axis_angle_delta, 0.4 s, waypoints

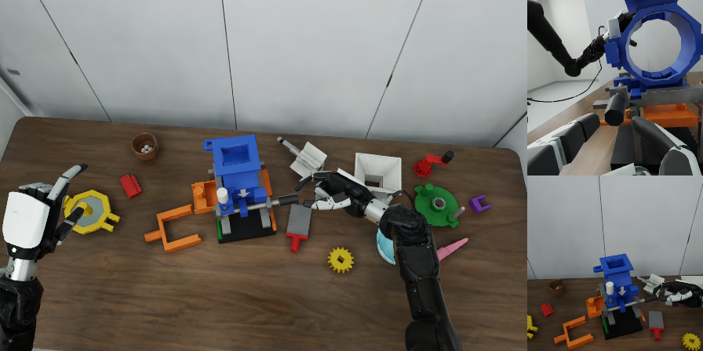R 484 -111 135, -40 92 1, 91 40 -15, 31, tips -4 131 181, -6 179 177, -16 123 108, -30 128 112, -51 130 118. L 405 319 247, 66 -47 -59, 54 -26 80, 92, tips 55 103 169, 52 219 160, 39 129 100, 54 131 101, 76 130 103. Camera 102 -56 1005, 44 4 -90, 8 -100 0

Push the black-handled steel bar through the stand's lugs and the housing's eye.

right position: -1.4 3.2 0.0; rotation: -0.97 -0.23 -0.03 0.4; gripper: 3.8; thumb: 0.0 0.0 0.0; index: 0.0 0.0 0.0; middle: 0.0 0.0 0.0
left position: 0.0 0.0 0.0; rotation: -0.47 -0.16 -0.87 0.1; gripper: 9.6; thumb: 0.0 0.1 0.0; index: 0.0 0.0 0.0
